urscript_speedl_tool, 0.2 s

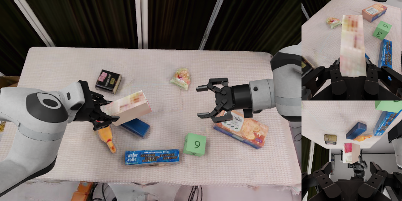R 174 635 255, -91 42 3, -4 -1 -100, 85. L -118 679 236, 67 71 20, 35 -7 -93, 46. Camera 852, 2 93 38, 100 -2 0

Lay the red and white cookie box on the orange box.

speedl(in_tool([0.000, 0.000, 0.000, 0.00, 0.00, 0.00]), a=5) # right
rq_move(0) # right
speedl(in_tool([0.067, 0.012, 0.074, -0.23, 0.18, 0.24]), a=5) # left
rq_move(117) # left
